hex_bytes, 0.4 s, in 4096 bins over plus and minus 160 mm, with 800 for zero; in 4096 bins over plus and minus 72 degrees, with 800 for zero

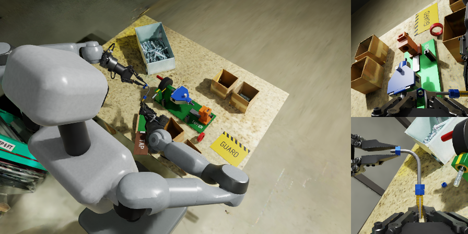R -170 1012 706, -37 31 88, 71 70 5, 10. L -154 933 764, 79 59 -17, -54 56 -63, 14. Camera 1143, 0 85 52, 100 0 0

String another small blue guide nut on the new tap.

800800800800800800FFF8067FF7FC800800800B5E
